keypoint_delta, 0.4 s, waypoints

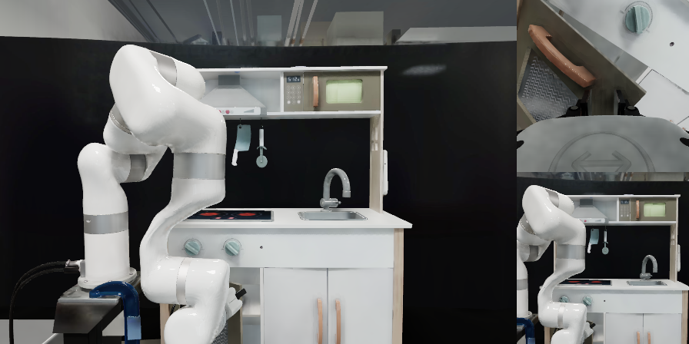R -81 343 782, 11 25 96, 86 -51 3, 28. Camera 450, 0 4 100, 100 1 0

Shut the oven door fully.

R517507519501492501491492502
